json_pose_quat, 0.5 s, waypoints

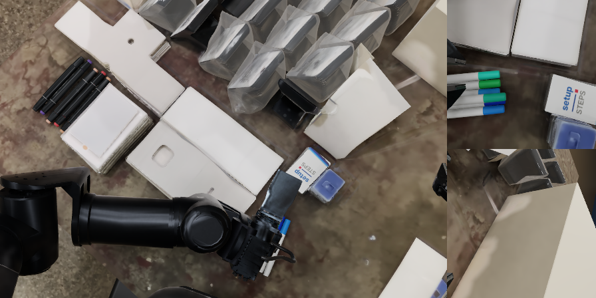R 457 -334 200, 78 20 -59, 25 -97 0, 107. L 223 -22 72, 14 -1 -99, -15 -99 -1, 22. Camera 189 33 1093, 16 6 -99, 34 -94 0
{"right": {"position": [0.457, -0.334, 0.200], "rotation": [0.057, -0.884, -0.114, -0.450], "gripper": 0.107}, "left": {"position": [0.223, -0.022, 0.072], "rotation": [0.002, 0.995, -0.074, 0.071], "gripper": 0.022}}

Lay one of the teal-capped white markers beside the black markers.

{"left": {"position": [0.211, -0.060, 0.068], "rotation": [0.000, 0.999, -0.034, 0.036]}}
